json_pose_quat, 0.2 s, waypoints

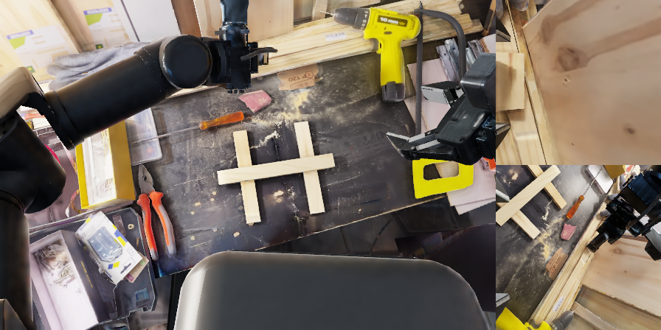R 361 -198 235, 41 57 -71, 82 -58 0, 87. L 524 76 63, 43 3 -90, 7 -100 0, 79. Camera 151 36 836, 19 1 -98, 5 -100 0
{"right": {"position": [0.361, -0.198, 0.235], "rotation": [0.174, -0.821, -0.425, -0.338], "gripper": 0.087}, "left": {"position": [0.524, 0.076, 0.063], "rotation": [0.005, -0.975, -0.032, -0.221], "gripper": 0.079}}

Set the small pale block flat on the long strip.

{"left": {"position": [0.528, 0.079, 0.046], "rotation": [0.009, -0.976, -0.034, -0.217], "gripper": 0.076}}
